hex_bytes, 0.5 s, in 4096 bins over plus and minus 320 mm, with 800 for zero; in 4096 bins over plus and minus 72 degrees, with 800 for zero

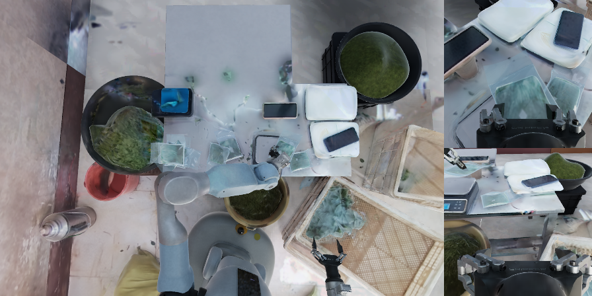R 459 1120 -301, 8 59 80, 100 -1 -9, 104. L 278 1125 95, 43 82 37, 66 0 -75, 66. Camera 1253, -1 99 10, 100 1 0

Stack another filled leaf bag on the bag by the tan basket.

8008008008008008000008D2A3F96A7EB8068136DA
